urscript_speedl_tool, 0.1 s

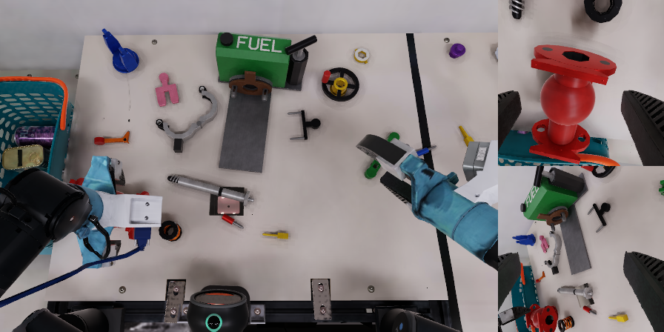R 196 513 155, -44 59 68, 57 77 -30, 93. L -239 605 95, -7 99 12, -2 12 -99, 94. Camera 709, -1 96 28, 100 1 0

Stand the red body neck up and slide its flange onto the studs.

speedl(in_tool([0.000, 0.000, 0.000, 0.00, 0.00, 0.00]), a=5) # right
rq_move(0) # right
speedl(in_tool([-0.011, -0.023, 0.008, 0.03, -0.20, 0.38]), a=5) # left
rq_move(0) # left
